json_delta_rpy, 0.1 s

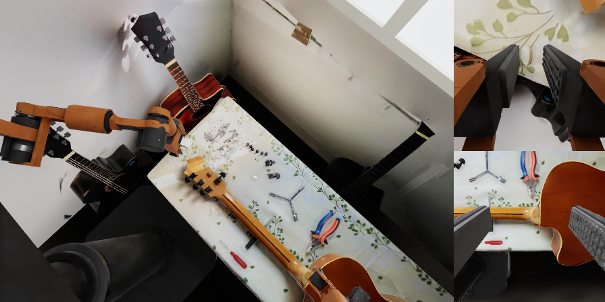R 377 -401 311, 24 2 -97, -1 -100 -2, 72. L 377 149 27, 0 0 -100, -89 -45 0, 22. Camera 318 -137 979, 17 17 -97, 70 -71 0

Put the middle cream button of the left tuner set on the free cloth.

{"left": {"position": {"x": -0.8, "y": 1.0, "z": -1.8}, "grip": 0.32}}
